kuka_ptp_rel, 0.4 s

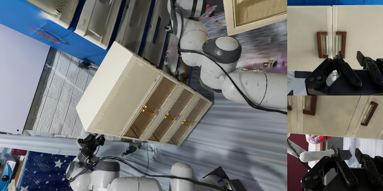R joints -133 -55 110 -86 94 52 124, 580 -61 584, -38 81 -44, 35 -31 -88, 42. L joints 54 36 1 -74 -70 52 -153, 508 584 743, 22 -97 -4, 1 -3 100, 42. Camera -139 -144 1373, 64 36 -67, -35 -64 -68

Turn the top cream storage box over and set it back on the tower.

R: PTP_REL {A1 -2.75, A2 1.09, A3 4.51, A4 2.67, A5 7.36, A6 1.38, A7 9.12}
L: PTP_REL {A1 -0.03, A2 0.15, A3 -0.03, A4 0.20, A5 0.15, A6 0.02, A7 -0.03}
